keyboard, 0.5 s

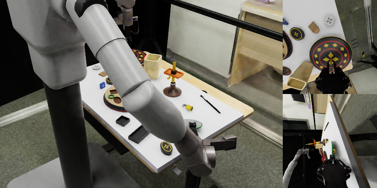R 190 749 893, 3 32 95, -1 95 -32, 4. L -75 688 1490, -1 100 0, -28 0 96, 18. Camera 783, 0 55 83, 100 0 0

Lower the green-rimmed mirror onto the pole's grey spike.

R> r11 w1 x4 L> a8 r2 s2 k1 q4 z40
